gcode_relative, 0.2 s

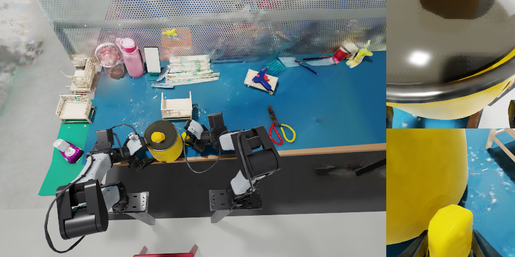R 268 -40 34, 27 76 -59, 93 -36 -3, 36. L 200 126 69, 36 -76 -54, -90 -43 1, 98. Camera -161 -34 940, 47 -3 -88, -3 -100 2

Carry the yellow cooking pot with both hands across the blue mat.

T1 G91 G1 X-0.3 Y0.0 Z0.3 A0.1 B0.3 C-0.1 S0.0
T2 G91 G1 X-2.2 Y-3.2 Z-9.7 A-0.4 B0.2 C3.3 S98.2
